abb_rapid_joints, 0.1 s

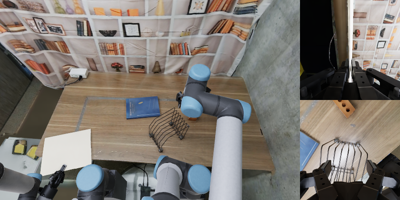R joints -197 -120 120 -91 -89 30, 309 -205 297, 1 1 -100, -74 -67 -2, 66. L joints -86 -49 131 -82 -157 90, 77 494 6, 95 -32 0, 0 0 100, 4. Camera -112 -31 1023, 56 1 -83, 1 -100 -1
T_ROB_R: MoveAbsJ [-197.2,-120.0,120.1,-90.6,-89.4,30.4], vmax, fine, tool0;
T_ROB_R: g_MoveTo 66.0;
T_ROB_L: MoveAbsJ [-86.0,-48.8,131.0,-82.4,-157.3,90.0], vmax, fine, tool0;
T_ROB_L: g_MoveTo 4.2;

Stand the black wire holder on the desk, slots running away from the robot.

T_ROB_R: MoveAbsJ [-184.0,-121.3,126.6,-95.4,-90.0,52.3], vmax, fine, tool0;
T_ROB_L: g_MoveTo 0.0;
